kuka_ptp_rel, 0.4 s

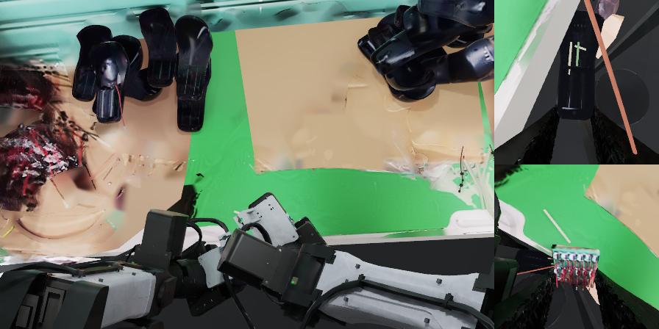R joints 69 91 43 -25 25 28, 175 22 33, 49 9 -87, 54 -81 22, 54. L joints -10 79 2 4 30 51, 131 118 -50, 16 -54 -83, -92 -39 7, 44. Camera -5 4 850, 35 10 -93, 4 -100 -9

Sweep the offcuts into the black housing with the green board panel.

R: PTP_REL {A1 -4.93, A2 6.67, A3 10.67, A4 -3.98, A5 -1.35, A6 -1.77}
R: GRIP(13.8)
L: PTP_REL {A1 10.40, A2 3.20, A3 0.66, A4 -3.59, A5 3.81, A6 11.99}
L: GRIP(0.0)
